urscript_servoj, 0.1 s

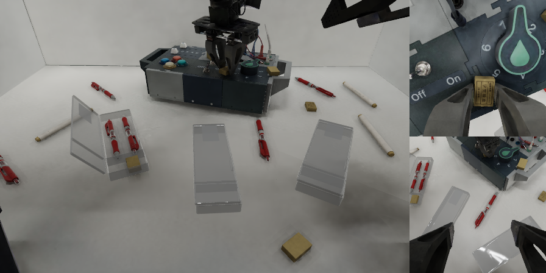R joints 30 -53 63 3 33 2, 212 -163 255, 60 41 -69, 49 -87 -9, 68. L joints -36 43 -26 -2 63 9, 457 -42 107, 12 -13 -98, -70 -71 1, 21. Camera -104 13 312, 81 0 -59, -1 -100 0
servoj([0.5245, -0.9336, 1.1075, 0.0461, 0.5839, 0.0339]) # right
rq_move(0) # right
servoj([-0.6212, 0.7450, -0.4496, -0.0314, 1.0934, 0.1620]) # left
rq_move(176) # left

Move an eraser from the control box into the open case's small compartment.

servoj([-0.6211, 0.6056, -0.3293, -0.0130, 1.0989, 0.0251]) # left
rq_move(255) # left
